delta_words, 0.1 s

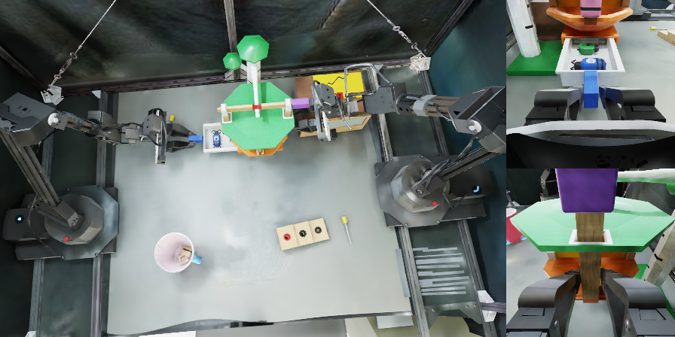R 75 871 390, -94 33 -7, -7 1 100, 20. L -188 964 376, 96 28 3, 3 -2 -100, 16. Camera 1019, -1 96 28, 100 1 0

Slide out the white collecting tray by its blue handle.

R right 1 down 2 away 1 tipaway 0 close 20 L left 20 up 1 near 2 tipaway 0 close 16
